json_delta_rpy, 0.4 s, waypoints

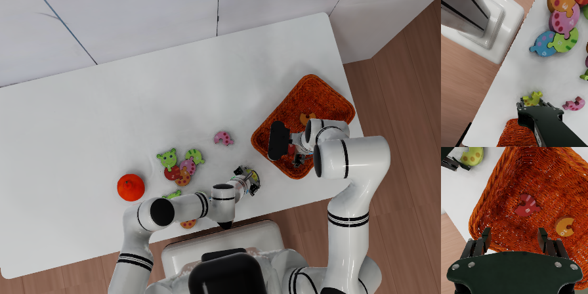R 307 -278 138, 1 0 -100, 93 -36 1, 62. L 271 -139 19, 17 -31 -93, 87 49 0, 49. Camera 198 -24 1417, 13 -3 -99, -22 -97 0

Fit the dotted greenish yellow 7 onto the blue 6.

{"right": {"position": {"x": -0.1, "y": 0.2, "z": 0.0}, "rotation": {"roll": 0.0, "pitch": 0.0, "yaw": 0.1}, "grip": 1.00}, "left": {"position": {"x": -11.5, "y": 17.9, "z": 26.6}, "rotation": {"roll": 3.6, "pitch": -0.4, "yaw": -11.6}, "grip": 0.60}}
